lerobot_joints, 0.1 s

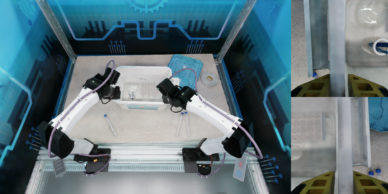R joints 45 79 70 -55 27 42, 277 -132 203, 59 -4 -80, -5 -100 1, 15. L joints -28 79 73 -61 -8 -24, 288 177 200, 42 -5 -91, -5 -100 4, 14. Camera -165 2 959, 50 0 -87, 0 -100 0
{"right_j1.pos": 45.2, "right_j2.pos": 78.8, "right_j3.pos": 69.8, "right_j4.pos": -55.2, "right_j5.pos": 26.9, "right_j6.pos": 41.8, "right_grip.pos": 16, "left_j1.pos": -28.3, "left_j2.pos": 78.6, "left_j3.pos": 73.3, "left_j4.pos": -60.9, "left_j5.pos": -8.3, "left_j6.pos": -24.2, "left_grip.pos": 15}

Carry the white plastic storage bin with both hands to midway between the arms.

{"right_j1.pos": 45.8, "right_j2.pos": 79.8, "right_j3.pos": 67.9, "right_j4.pos": -54.4, "right_j5.pos": 23.1, "right_j6.pos": 42.1, "right_grip.pos": 0, "left_j1.pos": -28.2, "left_j2.pos": 77.3, "left_j3.pos": 70.4, "left_j4.pos": -64.7, "left_j5.pos": -8.3, "left_j6.pos": -26.9, "left_grip.pos": 0}
